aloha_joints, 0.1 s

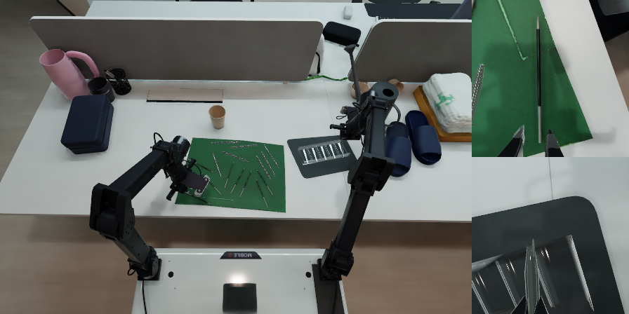R joints -16 137 136 -80 -9 -9, 486 -423 80, 16 11 -98, -11 -99 -13, 8. L joints -17 95 70 -64 10 100, 270 190 65, -10 -17 -98, -89 45 2, 17. Camera -102 11 958, 49 0 -87, 0 -100 0
[-0.302, 1.665, 1.214, -1.122, 0.181, 1.739, 0.20, -0.285, 2.392, 2.374, -1.388, -0.162, -0.165, 0.09]

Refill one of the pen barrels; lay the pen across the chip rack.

[-0.302, 1.665, 1.214, -1.122, 0.181, 1.740, 0.20, -0.271, 2.339, 2.280, -1.282, -0.100, -0.319, 0.00]
